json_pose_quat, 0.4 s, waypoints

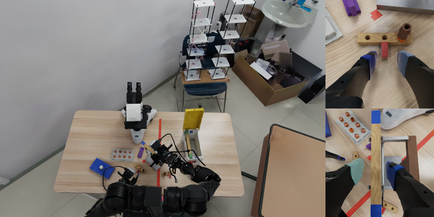R 275 31 240, 47 53 -71, 74 -67 -1, 31. L 201 147 34, 67 -46 -58, -57 -82 0, 27. Camera -104 -26 1325, 52 1 -85, 3 -100 1
{"right": {"position": [0.275, 0.031, 0.240], "rotation": [0.157, -0.845, -0.376, -0.346], "gripper": 0.031}, "left": {"position": [0.201, 0.147, 0.034], "rotation": [0.137, 0.849, -0.264, 0.437], "gripper": 0.027}}

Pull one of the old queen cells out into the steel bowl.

{"right": {"gripper": 0.032}, "left": {"position": [0.213, 0.141, 0.013], "rotation": [0.140, 0.846, -0.263, 0.442], "gripper": 0.026}}
